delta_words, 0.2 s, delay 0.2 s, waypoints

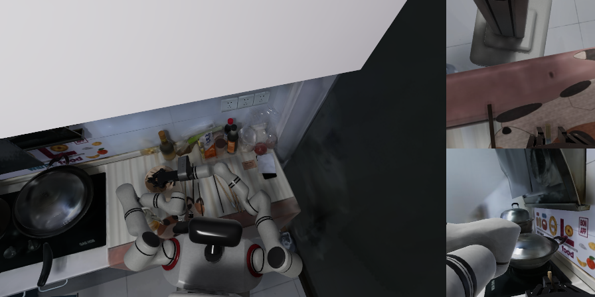R -303 974 404, -98 20 -10, -9 4 100, 5. L -164 1239 297, -1 100 3, -100 0 -10, 26. Camera 1251, 2 86 51, 100 -2 0

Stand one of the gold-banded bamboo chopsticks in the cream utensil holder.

R right 0 tipaway 0 open 21 L right 0 ccw 1 close 6
